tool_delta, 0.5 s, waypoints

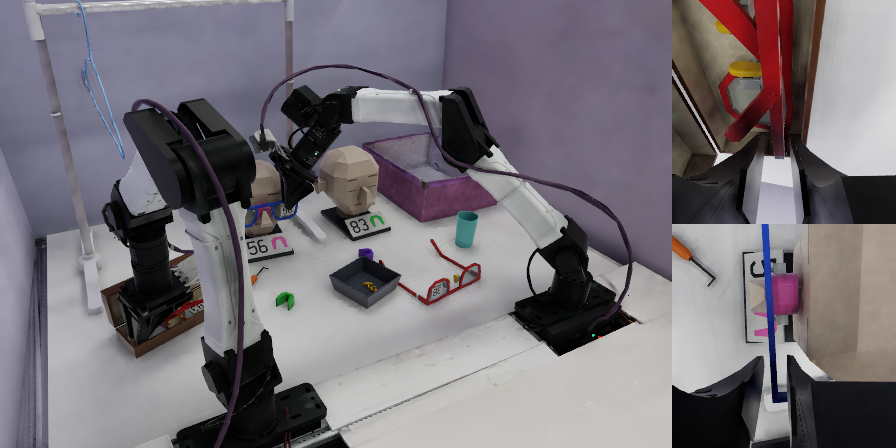R -106 484 967, -64 75 -17, -36 -10 93, 15. L -328 581 647, -6 100 5, 71 8 -70, 21. Camera 610, 0 49 87, 100 -1 0

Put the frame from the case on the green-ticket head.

R503500487500500500499 L500500500500500500479
